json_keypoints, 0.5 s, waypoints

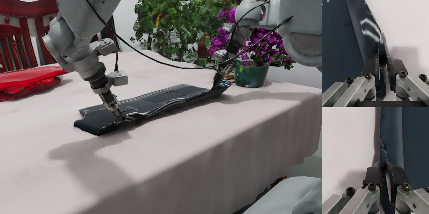R 376 -82 71, 25 25 -94, 97 -4 25, 9. L 387 376 52, 9 -47 -88, -95 24 -22, 9. Camera -318 837 381, 70 -63 -33, -67 -74 0
{"right": {"points": [345.6, -111.7, 182.8, 361.6, -81.1, 67.0, 389.5, -82.4, 74.1]}, "left": {"points": [375.4, 431.8, 157.2, 372.7, 379.5, 48.2, 400.4, 372.5, 54.8]}}

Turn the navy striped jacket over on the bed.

{"right": {"points": [340.6, -111.4, 179.8, 359.3, -81.0, 64.8, 378.7, -81.9, 69.4]}, "left": {"points": [368.2, 433.9, 152.3, 367.9, 381.8, 43.7, 386.9, 377.0, 47.8]}}
